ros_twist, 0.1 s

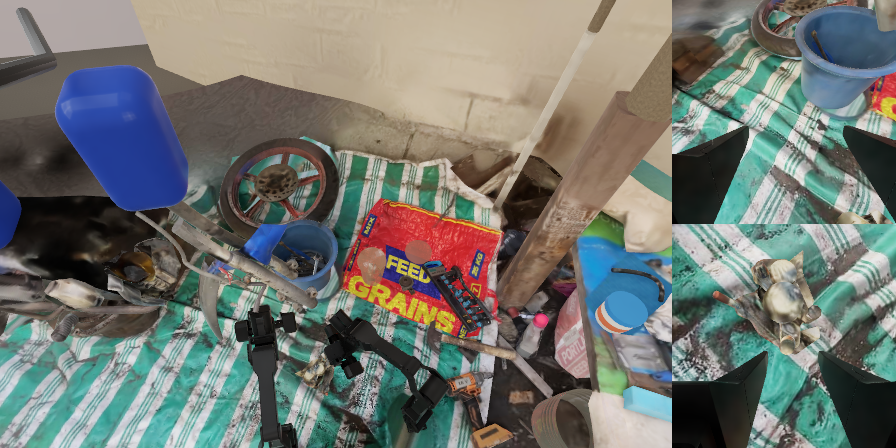R 232 12 118, 3 39 -92, 95 27 14, 47. L 352 220 272, 76 1 -65, 1 -100 0, 86. Camera -207 93 1518, 58 -11 -81, -18 -98 0

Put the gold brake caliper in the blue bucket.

right_twist: {linear: {x: 0.007, y: 0.003, z: 0.007}, angular: {x: 0.01, y: -0.02, z: -0.02}}
right_gripper: {position: 0.047}
left_twist: {linear: {x: 0.000, y: 0.000, z: 0.000}, angular: {x: 0.00, y: 0.00, z: 0.00}}
left_gripper: {position: 0.086}
